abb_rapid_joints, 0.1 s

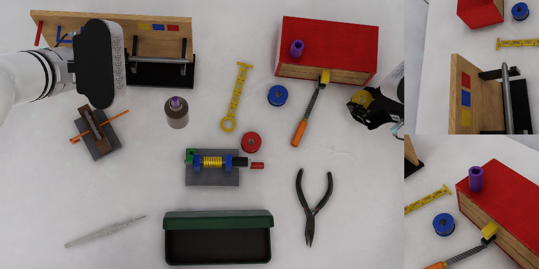R joints 35 109 -71 -48 -133 -65 118, 467 -209 42, 38 38 -84, 71 -71 -1, 32. L joints -33 -109 84 75 141 70 -101, 484 172 112, 47 -30 -83, -87 -2 -49, 16. Camera 157 26 916, 26 2 -96, 7 -100 0
T_ROB_R: MoveAbsJ [35.3,109.1,-70.7,-48.0,-132.7,-65.0,117.7], vmax, fine, tool0;
T_ROB_R: g_MoveTo 31.5;
T_ROB_L: MoveAbsJ [-32.8,-109.4,83.5,74.7,140.6,69.9,-100.6], vmax, fine, tool0;
T_ROB_L: g_MoveTo 15.6;

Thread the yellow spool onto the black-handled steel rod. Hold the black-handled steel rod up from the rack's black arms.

T_ROB_R: MoveAbsJ [32.7,109.8,-70.5,-54.0,-132.3,-67.5,119.2], vmax, fine, tool0;
T_ROB_R: g_MoveTo 0.0;
T_ROB_L: MoveAbsJ [-33.2,-108.9,83.2,76.2,140.3,71.4,-101.5], vmax, fine, tool0;
T_ROB_L: g_MoveTo 0.0;
